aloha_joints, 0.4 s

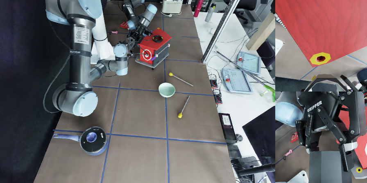R joints 25 -94 119 -16 111 42, 265 -175 250, 5 81 -59, 78 -40 -49, 87. L joints -30 -146 -83 -124 -148 -131, 289 -146 263, -48 -56 -68, 63 -76 18, 66. Camera 404 -1125 1024, -3 57 -82, 100 7 1
[-0.530, -2.541, -1.443, -2.171, -2.577, -2.288, 0.76, 0.441, -1.637, 2.079, -0.287, 1.939, 0.736, 1.00]

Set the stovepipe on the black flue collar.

[-0.530, -2.541, -1.443, -2.171, -2.577, -2.288, 0.29, 0.485, -1.703, 2.126, -0.262, 1.978, 0.750, 1.00]
